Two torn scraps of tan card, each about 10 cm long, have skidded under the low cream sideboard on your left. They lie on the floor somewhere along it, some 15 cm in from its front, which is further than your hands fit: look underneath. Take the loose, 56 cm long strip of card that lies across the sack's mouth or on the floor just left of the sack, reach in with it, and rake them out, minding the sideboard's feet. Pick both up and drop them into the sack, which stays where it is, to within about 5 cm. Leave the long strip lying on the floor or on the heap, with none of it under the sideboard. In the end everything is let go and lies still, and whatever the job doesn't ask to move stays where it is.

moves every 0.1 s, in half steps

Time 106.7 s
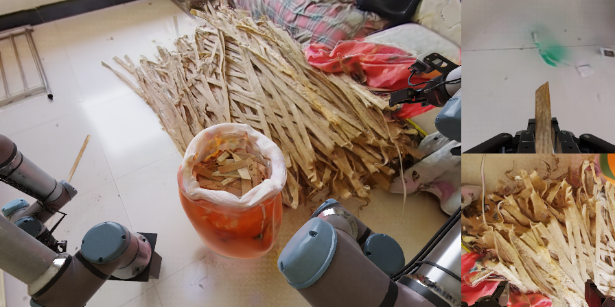C558 R628634374502586551400502502087 L328789291524584451410501457021

L569388618507510501490
L574382622507512501490
L558410594506508499490
L558408594504508500490
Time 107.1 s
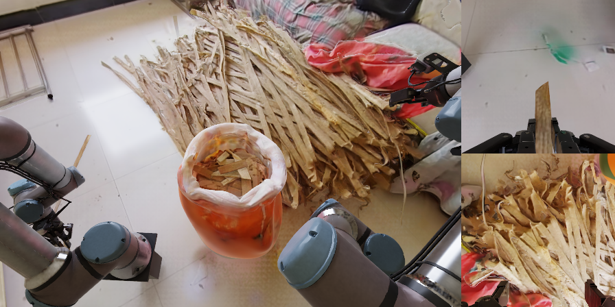C558 R628634374502586551400502502087 L336775305521586453408501461021

L560406598506510499490
L565396609507510501490
L571388617507512501490
L575382622507512501490
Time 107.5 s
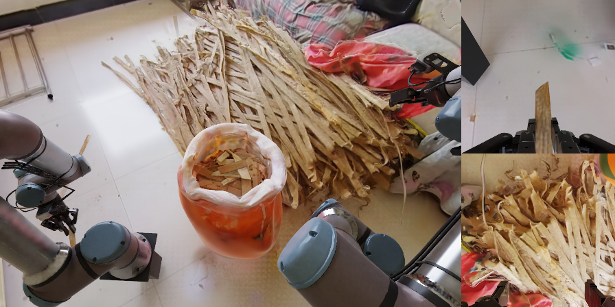C558 R628634374502586551400502502087 L343763318518587454406502465021

L559410592504508500490
L561408591504508500490
L565404594505508502490
L575394602507510501490
